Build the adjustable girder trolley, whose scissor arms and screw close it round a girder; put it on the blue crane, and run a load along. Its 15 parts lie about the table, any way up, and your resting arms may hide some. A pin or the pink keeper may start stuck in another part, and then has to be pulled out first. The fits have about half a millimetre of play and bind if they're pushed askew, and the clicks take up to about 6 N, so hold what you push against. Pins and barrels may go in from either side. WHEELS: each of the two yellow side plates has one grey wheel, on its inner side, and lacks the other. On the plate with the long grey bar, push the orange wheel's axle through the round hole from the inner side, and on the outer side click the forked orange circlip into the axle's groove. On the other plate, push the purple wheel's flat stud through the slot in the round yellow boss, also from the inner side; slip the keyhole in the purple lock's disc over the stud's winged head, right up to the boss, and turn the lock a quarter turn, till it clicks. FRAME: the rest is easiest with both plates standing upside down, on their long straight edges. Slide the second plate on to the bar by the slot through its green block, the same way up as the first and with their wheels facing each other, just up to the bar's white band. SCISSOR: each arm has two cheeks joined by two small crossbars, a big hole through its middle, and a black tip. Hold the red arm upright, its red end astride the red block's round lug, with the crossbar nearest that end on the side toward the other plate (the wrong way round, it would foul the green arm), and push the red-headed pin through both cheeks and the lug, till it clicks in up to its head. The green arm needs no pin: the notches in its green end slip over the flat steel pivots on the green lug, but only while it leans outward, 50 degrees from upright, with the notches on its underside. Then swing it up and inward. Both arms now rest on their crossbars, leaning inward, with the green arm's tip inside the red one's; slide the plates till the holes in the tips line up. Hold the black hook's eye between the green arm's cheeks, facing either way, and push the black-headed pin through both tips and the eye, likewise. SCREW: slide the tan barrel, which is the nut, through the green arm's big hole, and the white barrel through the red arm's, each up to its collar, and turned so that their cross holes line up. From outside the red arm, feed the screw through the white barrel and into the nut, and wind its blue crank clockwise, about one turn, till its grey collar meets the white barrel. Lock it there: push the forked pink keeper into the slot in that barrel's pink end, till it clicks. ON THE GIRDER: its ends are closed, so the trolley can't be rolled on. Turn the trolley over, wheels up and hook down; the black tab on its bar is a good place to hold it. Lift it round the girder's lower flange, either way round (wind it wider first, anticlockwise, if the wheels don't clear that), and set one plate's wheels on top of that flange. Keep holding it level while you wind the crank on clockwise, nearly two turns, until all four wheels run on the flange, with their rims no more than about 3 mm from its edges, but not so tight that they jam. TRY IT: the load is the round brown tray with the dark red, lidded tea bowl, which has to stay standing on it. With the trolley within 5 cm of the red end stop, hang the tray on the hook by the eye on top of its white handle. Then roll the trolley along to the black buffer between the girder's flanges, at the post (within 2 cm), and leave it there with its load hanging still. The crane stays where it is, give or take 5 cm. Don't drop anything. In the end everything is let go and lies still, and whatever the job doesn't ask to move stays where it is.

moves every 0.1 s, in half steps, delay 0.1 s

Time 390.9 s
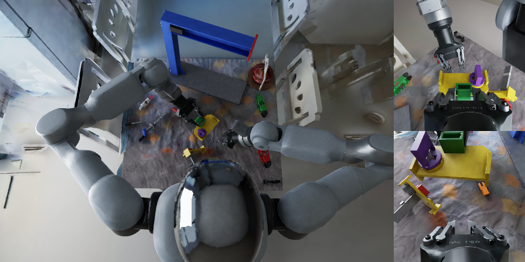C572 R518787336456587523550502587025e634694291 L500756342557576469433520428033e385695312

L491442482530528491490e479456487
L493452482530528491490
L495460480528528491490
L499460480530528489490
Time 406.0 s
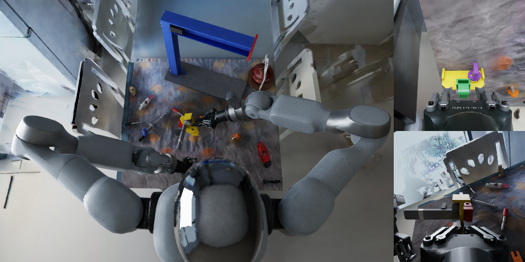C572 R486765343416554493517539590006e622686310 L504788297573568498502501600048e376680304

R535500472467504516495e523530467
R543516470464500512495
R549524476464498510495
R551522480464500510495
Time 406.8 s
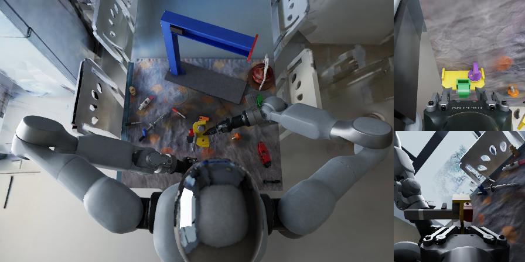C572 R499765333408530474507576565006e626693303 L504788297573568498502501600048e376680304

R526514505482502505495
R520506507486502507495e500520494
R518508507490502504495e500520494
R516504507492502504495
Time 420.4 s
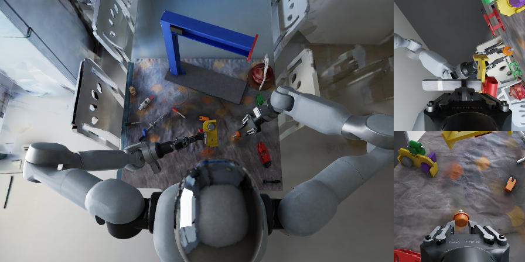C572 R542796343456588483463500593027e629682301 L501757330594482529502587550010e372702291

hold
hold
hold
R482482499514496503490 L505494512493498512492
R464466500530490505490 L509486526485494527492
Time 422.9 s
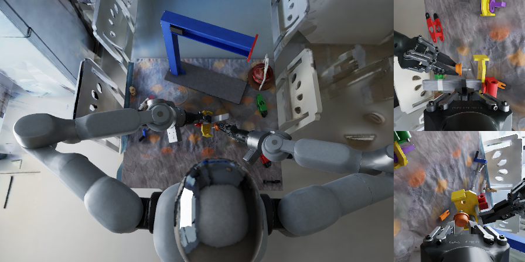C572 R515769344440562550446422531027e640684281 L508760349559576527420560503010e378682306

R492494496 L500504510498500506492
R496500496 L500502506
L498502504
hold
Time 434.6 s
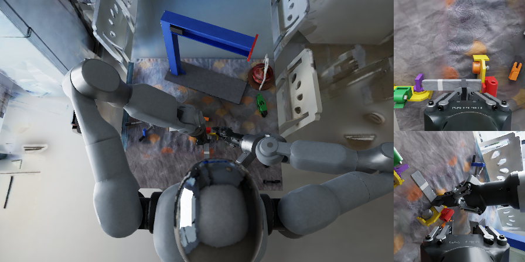C572 R511767338442566548449425542033e638688283 L506791332528596499501501600010e424649333

hold
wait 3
L500500500500502500518
L500500500500500500518
L498500500500500502514
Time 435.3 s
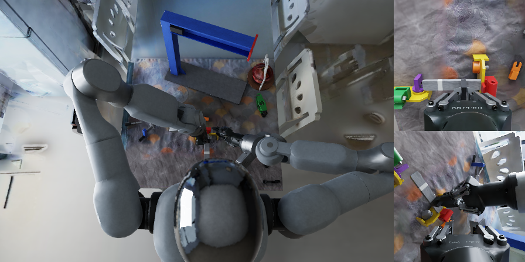C572 R511767338442566548449425542033e638688283 L507791332529596499502500600017e424650334

hold
hold
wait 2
L490460498
L480422499
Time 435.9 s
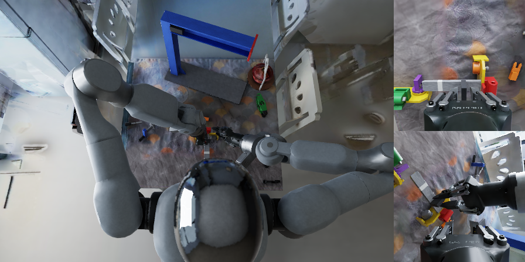C572 R511767338442566548449425542033e638688283 L506790332527596499502501600026e424649333

L490444500
L498484496
L500500494
hold
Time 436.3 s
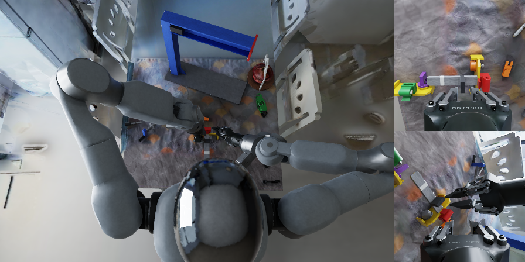C572 R511767338442566548449425542033e638687284 L504782333528596499502500600026e420642329

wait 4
R496504510506486494500
R493508522509472488500
R497512530511470485500
R499514530511470485500
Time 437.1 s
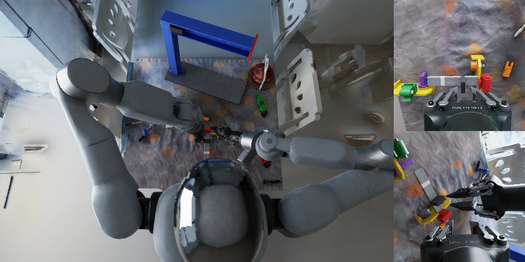C572 R509768340440568542440427531033e637686286 L504782332528596499502500600026e420642329

R499516526511470483500
R499514528511470483500
R497514524511470485500
R499514524511470485500
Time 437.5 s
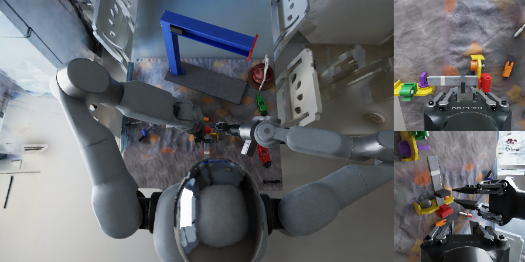C572 R508771344438571534427432510033e635684292 L504782332528596499502500600026e420642329

R499514522511470483500
R499514524511470483500e483502529
R497516522511468485500e481504529
R497514524511470485500
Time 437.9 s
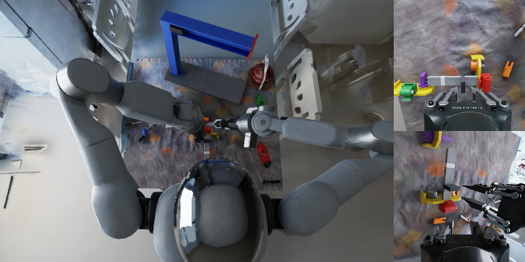C572 R508773347439575526421440489033e632683298 L504782332528596499502500600026e420642329

R497514522511470485500
R497514522511468485500
R499518522509470484500
R497516522511470483500
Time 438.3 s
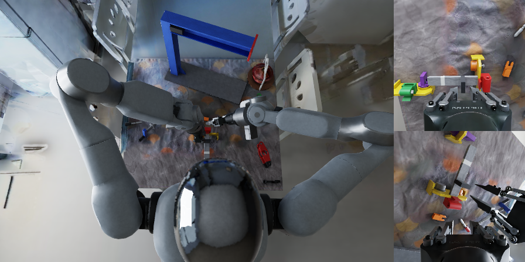C572 R506777350443580517421452463033e626681306 L504782332528596499502500600026e420642329

R497516522511470485500
R497518520509470486500
R499518522511470485500
R497518522511468485500
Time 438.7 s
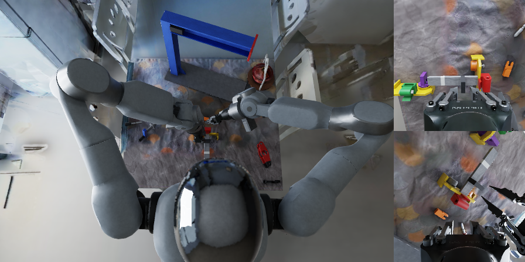C572 R505780354448585511428464441033e620678313 L504782332528596499502500600026e420642329

R499520520509470484500e452462542
R497518522511470483500e444452545
R499518524513468483500
R501522522511470483500
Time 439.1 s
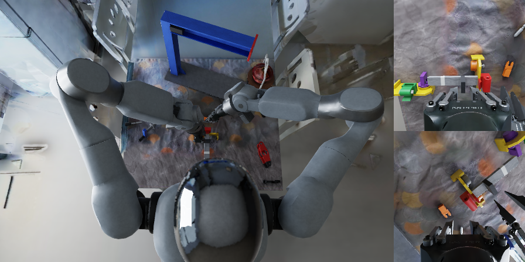C572 R504784357456589507441477423033e610672321 L504782332528596499502500600026e420642329

R499524522509470486500e436456537
R497522524511470485500e426446537
R503524530513470481500
R499524524509472486500
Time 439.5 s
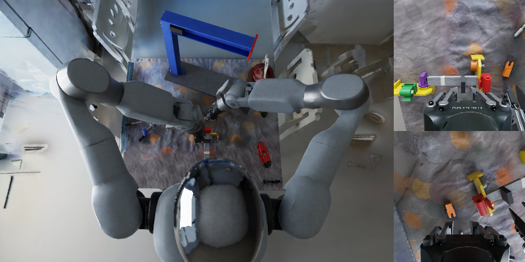C572 R503789361464593505459489410033e598665328 L504782332528596499502500600026e420642329

R499518518506482490500
R501514516506488494500e453472514
R501512512506490494500e454470512
R505512514506490492500
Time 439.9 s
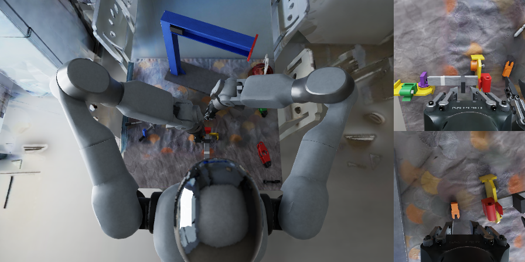C572 R503792363470595504471495404033e588662332 L504782332528596499502500600026e420642329

R501512514504490496500
R499512512504492496500
R499514512504492496500
R498510506502494496500
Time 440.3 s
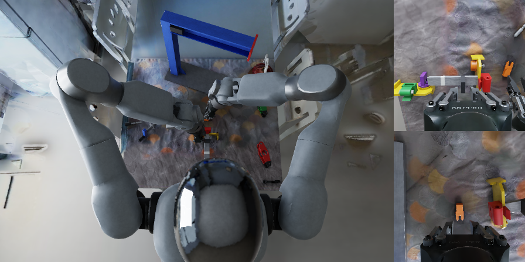C572 R503794366473596505478499402033e583660333 L504782332528596499502500600026e420642329

R502506504
hold
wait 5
R494522502
R488544503
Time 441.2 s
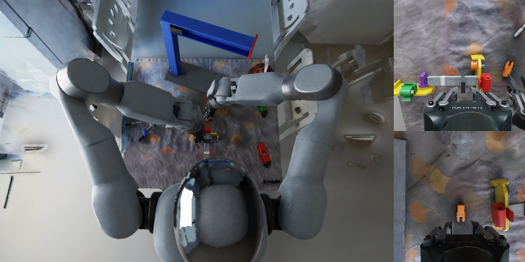C572 R503796366474596505480500402033e582660334 L504782332528596499502500600026e420642329

R486552499
R488544501
R494524502
R496512502e506518502
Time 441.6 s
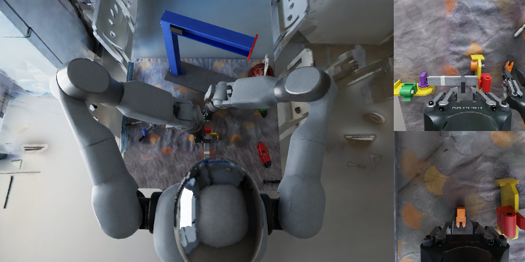C572 R501805366474596505480500402033e578668336 L504782332528596499502500600026e420642329

R496508504e508518500
R496504502500500502467
R498500502500500502467
R496498502500500502479
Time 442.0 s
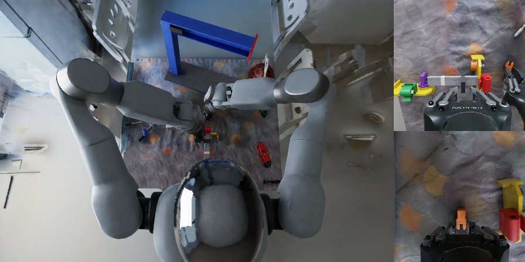C572 R500807366474597505480500402020e578670336 L504782332528596499502500600026e420642329

R496498502500500502482
R496496502500500500482
R498498500500500500482
R496468500
R496436500
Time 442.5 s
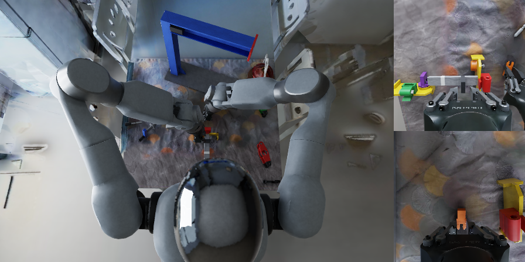C572 R501806366474597505480500402018e579670336 L504782332528596499502500600026e420642329

R494448504
R496480502
R500498496
hold
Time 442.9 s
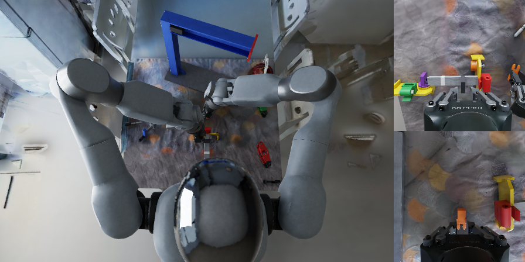C572 R500799367474596505480500402019e580665335 L504782332528596499502500600026e420642329

hold
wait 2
R500484496494512510490 L498488504494488490500
R502466494489524519490 L498476506487476483500
R504464498489528523490 L495476512487470481500
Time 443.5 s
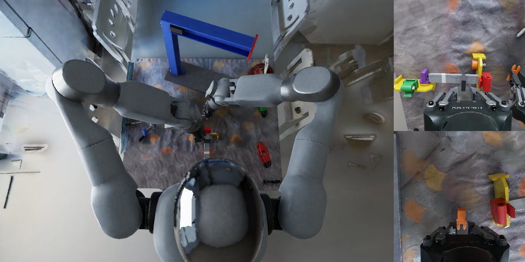C572 R500797366470595503474495403019e584665334 L504780332532595498496504600026e416643328

R500466496491528522490 L496478510487472481500
R502474492489528523490e549498478 L494482508485472481500
R500476492487526523490e545500478 L496484508485472481500
R508478496489526519490 L496486506487472483500
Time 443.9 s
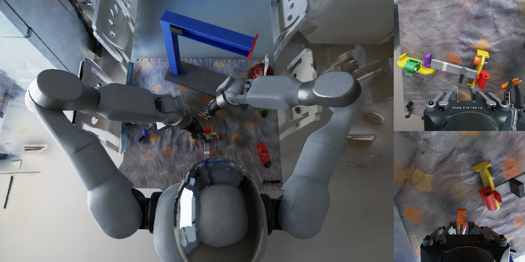C572 R500790365455589504457482412019e596666329 L504775335547588496477516596026e402646322

R504478498489528521490 L496486506487472483500
R500480492487528523490 L496488504485472481500
R502482494487528523490 L496490506485472481500
R502482494489528523490 L496490506485472481500
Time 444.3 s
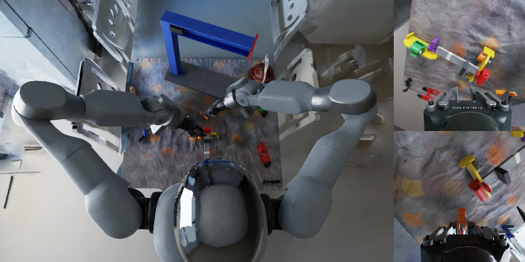C572 R501785364443582506444467425019e606668324 L504772337559580499461530587026e391652316

R502482492489528523490 L496490504485472481500
R502482490487528521490 L496492504485472481500
R502484494487528521490 L498490504485472481500
R502484494487526523490 L496490504485472483500
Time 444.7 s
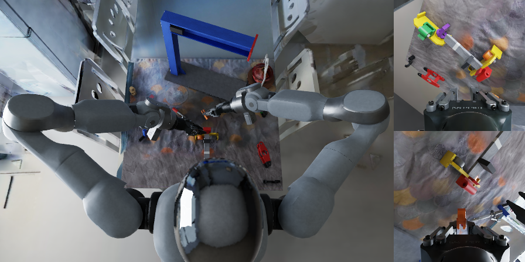C572 R501781363433573513436451441019e615673317 L503769338570571504449546573026e383658309

R504486494487526523490 L496492504485474483500
R502484494489528521490 L496492504485472481500e466538463
R502484492489528521490 L496492504485472481500e466540461
R500484490487526523490e532534461 L498490504487472481500
